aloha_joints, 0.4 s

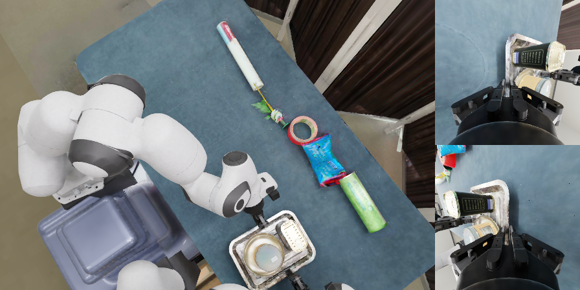R joints -27 22 -13 -132 41 122 -111, 372 -448 53, 4 59 -81, -9 -80 -59, 10. L joints -26 35 -25 -119 -72 165 -17, 387 -255 55, -7 -61 -79, -5 -79 61, 10. Camera 274 -166 1230, 12 18 -98, 82 -57 0
[-0.460, 0.606, -0.440, -2.070, -1.261, 2.875, -0.291, 0.12, -0.469, 0.391, -0.231, -2.306, 0.708, 2.133, -1.943, 0.12]

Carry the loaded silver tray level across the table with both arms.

[-0.490, 0.672, -0.432, -2.007, -1.248, 2.910, -0.291, 0.00, -0.496, 0.446, -0.225, -2.260, 0.728, 2.123, -1.997, 0.00]
